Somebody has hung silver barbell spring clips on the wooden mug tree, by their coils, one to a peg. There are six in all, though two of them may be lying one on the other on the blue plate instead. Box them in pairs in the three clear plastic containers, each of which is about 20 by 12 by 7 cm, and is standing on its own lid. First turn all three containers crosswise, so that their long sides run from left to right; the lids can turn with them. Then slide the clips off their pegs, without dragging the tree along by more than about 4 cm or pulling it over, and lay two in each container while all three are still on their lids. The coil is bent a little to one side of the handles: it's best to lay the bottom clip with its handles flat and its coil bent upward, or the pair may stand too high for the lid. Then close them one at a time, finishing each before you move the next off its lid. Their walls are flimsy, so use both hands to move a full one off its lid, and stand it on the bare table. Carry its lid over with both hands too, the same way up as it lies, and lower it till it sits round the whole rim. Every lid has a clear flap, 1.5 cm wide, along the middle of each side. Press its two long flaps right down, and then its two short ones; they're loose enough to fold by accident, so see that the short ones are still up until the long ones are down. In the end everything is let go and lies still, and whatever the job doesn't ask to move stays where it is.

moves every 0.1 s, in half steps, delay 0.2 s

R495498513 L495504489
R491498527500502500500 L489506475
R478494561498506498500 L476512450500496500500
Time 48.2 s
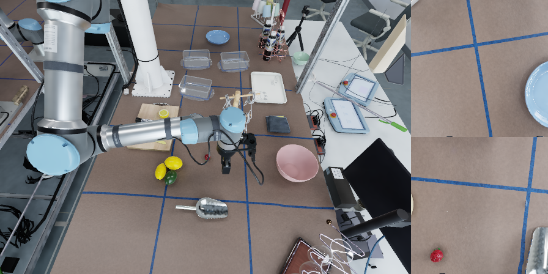C555 R521698361499600509500509400088 L539688737502600495477496403087

R468492590498508498500 L468518427
R454490628498510496489 L455524398502492500494
R443488657498512496489 L444530377502490502494
R433490678498514496474 L434534356502490502484
R428492691496514496474 L427538343502488502484
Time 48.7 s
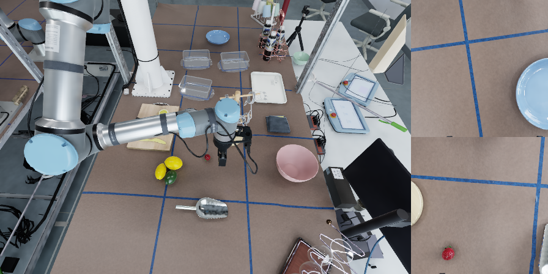C555 R517697373500600508497508400088 L535691727502600495479496402087

R425496699496516498469 L423540333502488502477
R426500703496514498471 L421540328502488500478
R426506705496514498469 L421540326502488500475
R428512707498514498473 L419540326500488500476
R430518709498512498480 L418540324500488500476
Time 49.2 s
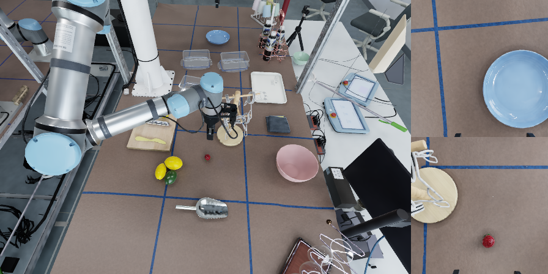C555 R506697402502600505489506401052 L524697703501600497485497401060

R434522710498512500483 L418542324500486502477
R438528710498510500493 L418542324500486502483
R440532710498510500500 L418542324502486502484
R445536711498508500500 L418542324502488500493
R447538711498508500500 L418540324502488500495
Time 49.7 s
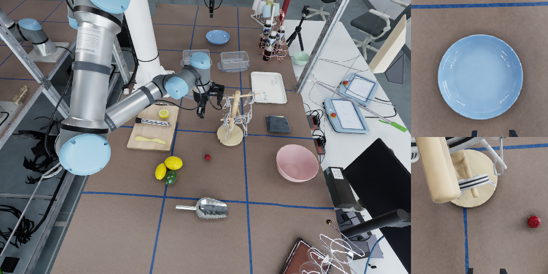C555 R497700433502600504483504402031 L512703677501600498492498400036

R451542713498508502500 L418540324500488500500
R455544712496508502500 L418540324500488500500
R459548712496506502500 L418542324500486500500
R461550712496506502500 L418542324502486500500
R465552709496506502500 L421540328502488502500
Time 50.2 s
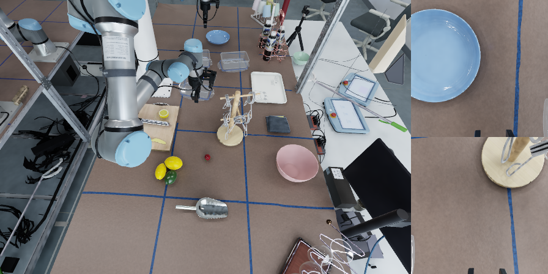C555 R490707465502600502479502402031 L500710651500600499499499400031

R467554709498506502500 L423538333502488502500
R471550690 L431534351500490502500
R475546674 L437530366500490500500
R481536637498502502500 L450524393500492500500
R485528606 L461518416500494500500
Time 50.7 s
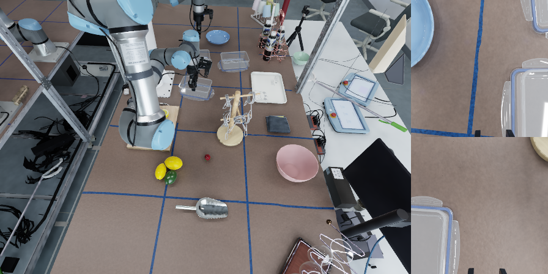C555 R485715495501600501476501403031 L489716626500600500505500400031

R491518569 L474512445
R494510541 L484510468
R496506523 L492506483
R497504510 L497504492
R499502506 L500502496
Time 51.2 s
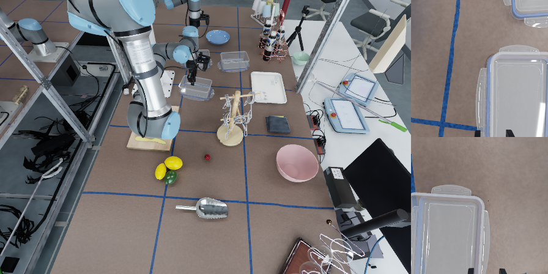C555 R483718507500600500476500403031 L484718616500600499507500400031

hold
hold
hold
hold
hold
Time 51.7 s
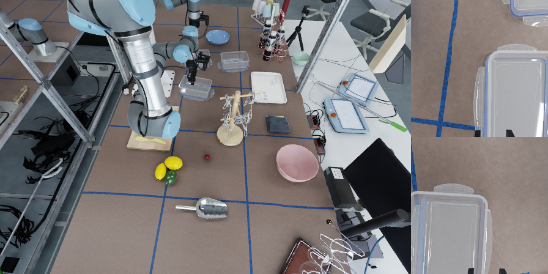C555 R483718508500600500476500403031 L484718616500600500508500400031

hold
R500512500 L502512502
R500526500 L504526502
R500556500 L506554499
R502582500500502500500 L508580499
R502596500 L506594499
R500604500 L506602499
R500592498 L502590500
R500578498 L502576498
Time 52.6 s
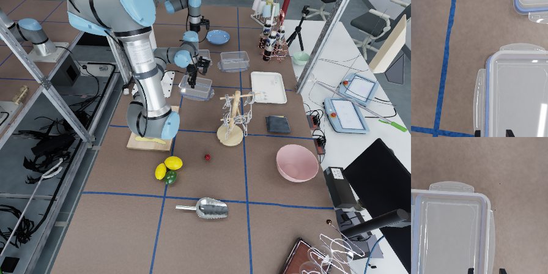C555 R484728509500600500475500403031 L485728616500600500508500400031

R500554498500500500477 L500552498500502500477
R500534498500500500477 L500532498500502500477
R500518498500500500477 L500516498500502500477
R500508498 L500508498
R500504498500500500490 L500504498500500500492
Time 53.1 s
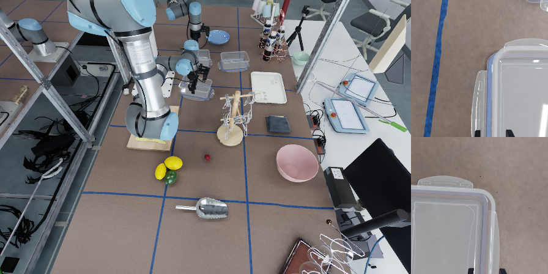C555 R484737509500600500475500403018 L485737616500600500507500400015

hold
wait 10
R500500502500492500500 L500498502500492500500
R502500502500482500500 L500500502500484500500
R508500501500460500500 L498500500500464500500
R514500498500442500500 L498500498500446500500
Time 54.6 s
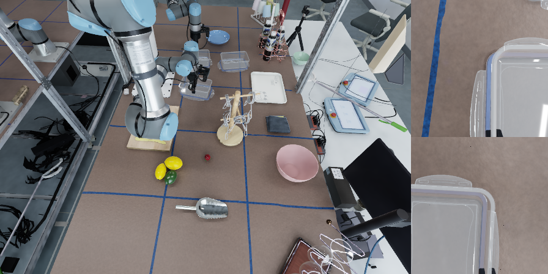C555 R483738508500600500477500403008 L485738615500600500509500400007

R524502497500424500500 L493500493500428500500
R530502497500412500500 L491500489500416500500
R538502500500404500500 L488500483500410500500
R544502501500400500500 L487500477500404500500
R549502507500398500500 L487500471500402500500
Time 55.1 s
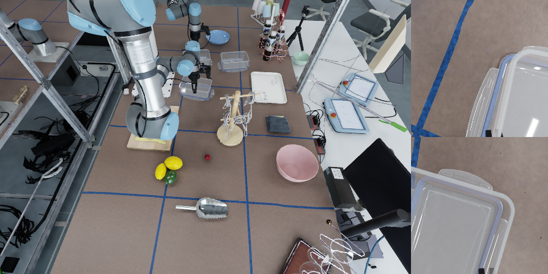C555 R486738508500600500512500401008 L484738615500600500541500409008

R551502510500396500500 L488502465500402500500
R550502517500396500500 L492502461500402500500
R549502521500396500500 L493502456500402500500
R545502527500396500500 L497502454500400500500
R544502531500396500500 L501502452500400500500
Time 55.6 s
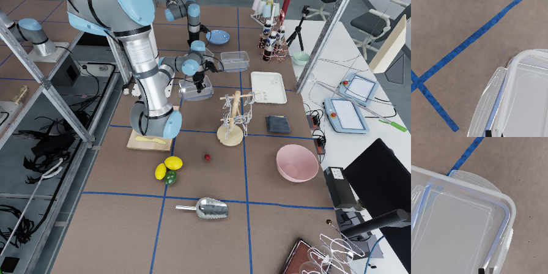C555 R493738510500600500561500421008 L483737610500600500580500440008

R540502536500396500500 L506502449500400500500
R537502540500396500500 L510502447500400500500
R531502543500396500500 L514502446500406500500
R525500546500396500500 L518502448500410500500
R519500546500398500500 L517502456502426500500
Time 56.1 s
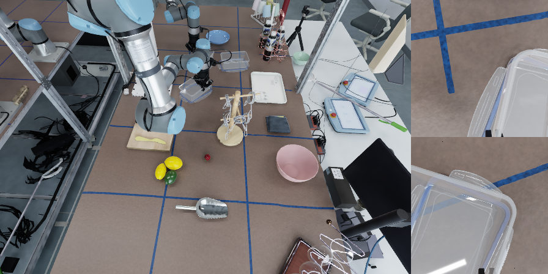C555 R499738515500600500593500464008 L483737602500600500599500488008

R515500547500402500500 L516502466502440500500
R510502539500420500500 L512502477500460500523
R507502531500436500500 L509502487500476500523
R502502522500458500523 L505502493500488500523
R500502514500474500523 L504502498500494500523
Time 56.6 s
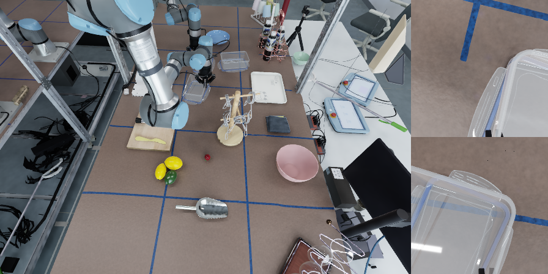C555 R502738522500600500599500513008 L485737597500600500598500521008

R499502508500486500523 L502502500500498500508
R498502504500494500523
R498502502500498500511
hold
hold
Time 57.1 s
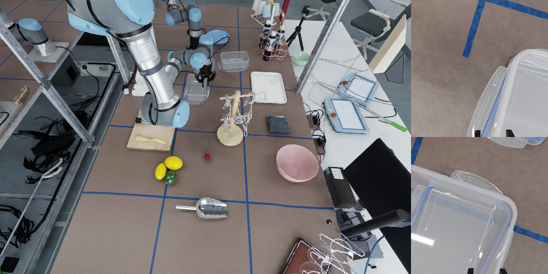C555 R502738524500600500597500523031 L486738596500600500597500523031

hold
R500486500 L500486498
R500470500 L500472498
R502438496500498498500 L502444498
R501410492 L502420498
R505402475497490494500 L510420497500506500500
R506404459497484490500 L518428496500512500500
R510404424494470483500 L537446492500526500500
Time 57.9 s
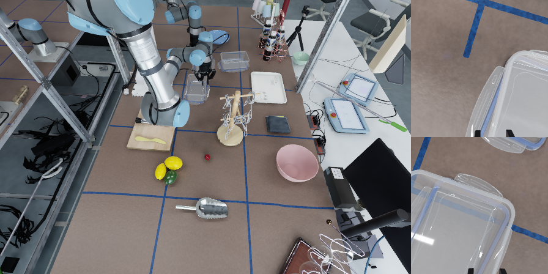C555 R502731523500600500597500524031 L486731596500600500597500523031

R513402394491458477500 L557460488500540502500
R513392362489446471512 L590468480500562502500
R515382339486436465512 L618472473500580502500
R517372323482428464527 L644474470498598502500
R516368313480424462527 L663474466498610500500
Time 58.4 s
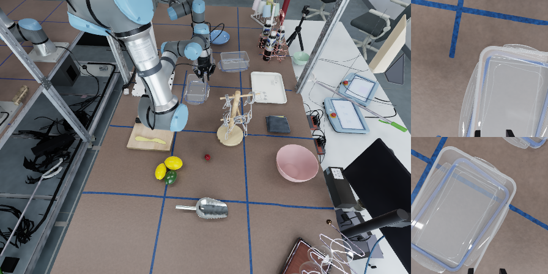C555 R503717512510600498591492540031 L493724595500600500600500507031

R517366309476422460533 L675476465498616500500
R517364307474420461530 L681478464498620500500
R519366307472420461533 L685480464500622500500
R521366307470420461530 L687482463500624500500
R525368306470418461518 L687484463500622498500
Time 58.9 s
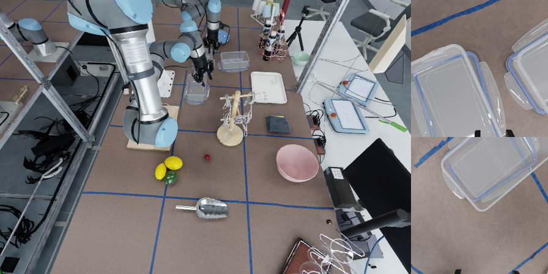C555 R505697482533594496562482577069 L520721589499600499585501447031

R529370306468418461515 L685486466500622498500
R535374305468418461500 L670490469500610498500
R539378305468420461500 L654492471500600498500
R541392319470426465500 L622494477500578498500
R542404334474434469500 L595496482500560498500
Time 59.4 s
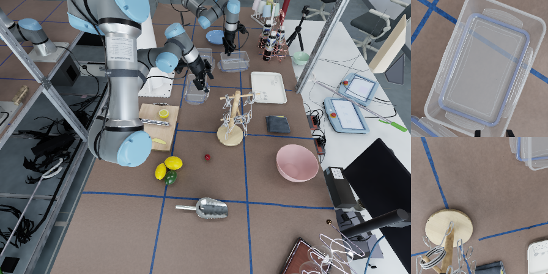C555 R510678453552585500520488597087 L547720584499600500538500408031

R536426367479448474500 L561496487500540500500
R529446396486460479500 L535498492500524500500
R519466432491474487500 L520498496500514500500
R511480457495484492500 L510498497500506500500
R505488475498492496500 L504498498
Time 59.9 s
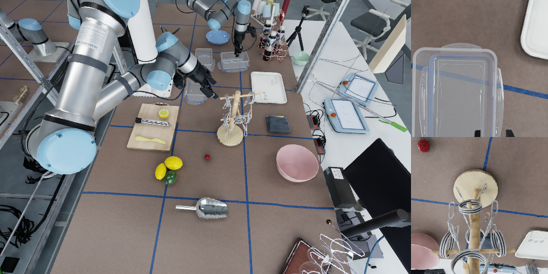C555 R516667432563577508490498599087 L558719582500600500514500401031

R502494486
R501498492
R502498496
hold
hold
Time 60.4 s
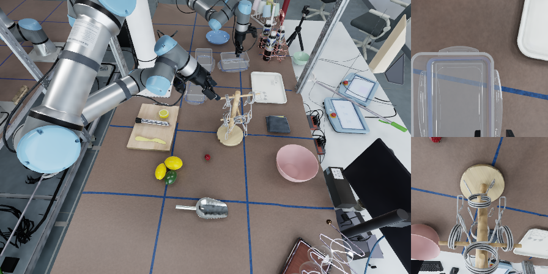C555 R517665429564576509486499599087 L558719581500600500513500401031

hold
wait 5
L502514500
L502526500
L504552498
L504578498
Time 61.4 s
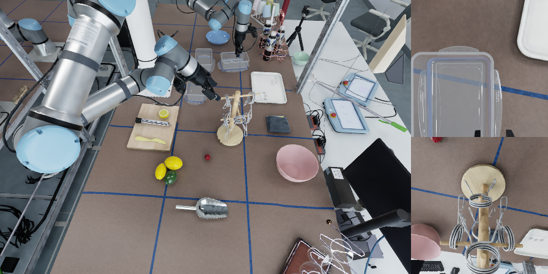C555 R517665429564577509487500599087 L559719581500600500513500401031

L502592498
L500600498
L500590500
L498578500
L498554500500500500477
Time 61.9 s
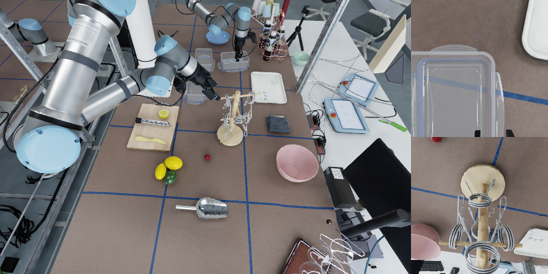C555 R517665429564576509486499599087 L559731581500600500513500401031

L498536500500500500477
L498520500500500500477
L498512500
L498508500500502500492
L498506500
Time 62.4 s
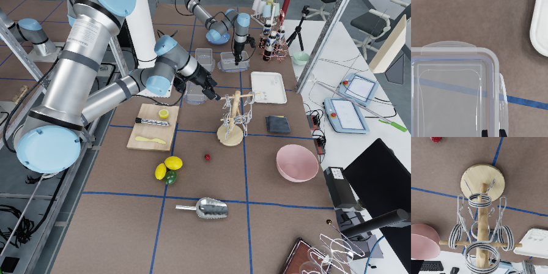C555 R517665429564576509486499599087 L559737581500600500513500401008

L498506500
L498504500
hold
hold
hold
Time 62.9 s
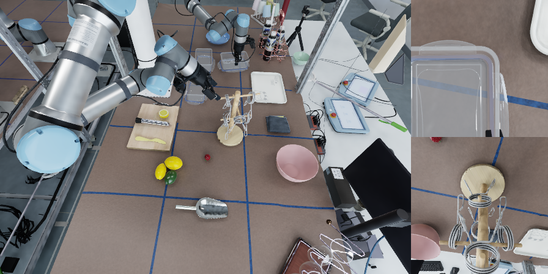C555 R517665429564576509486499599087 L559738581500600500512500401008

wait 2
L500498500500490500500
L500498500500482500500
L504498500500464500500
L506498499500448500500
L512498501500432500500
L520498502500418500500
L526496503500410500500
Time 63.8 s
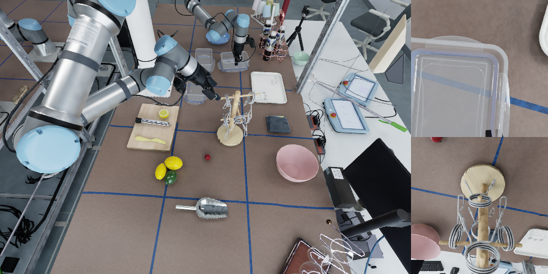C555 R517665429564576509486499599087 L559738581500600500528500404008

L531496505500406500500
L531496509500404500500
L531496511500404500500
L528496515500404500500
L526496519500404500500
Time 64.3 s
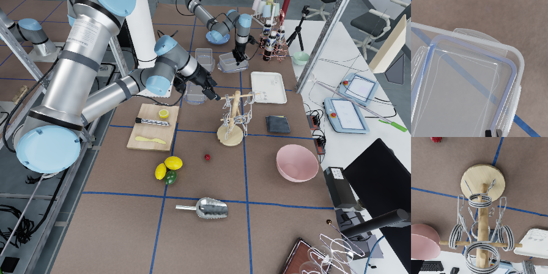C555 R517665429564577509486500599087 L563738582500600500569500427008

L523496524500404500500
L519496526500402500500
L515498531500402500500
L512498535500402500500
L506498536500408498500
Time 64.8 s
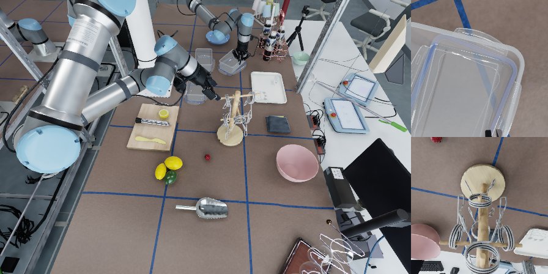C555 R517665429564577509486500599087 L566738585499600500595501470008

L502498534500412498500
L499496528500428498500
L500496522500442498500
L502496516500462500523
L503496510498476500523
